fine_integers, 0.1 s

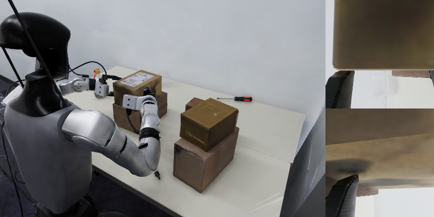R 395 -2 163, 73 66 -16, 22 -1 97, 52. L 400 133 165, 77 -59 -24, -29 1 -96, 53. Camera -273 -499 595, 73 46 -51, 53 -85 1
39466,-154,16281,10096,18519,16937,5242,40042,13338,16490,-11313,18544,-15806,5296

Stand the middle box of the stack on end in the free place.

38651,1591,16646,9622,18872,17409,5282,39205,11128,16654,-10808,19087,-16435,5322
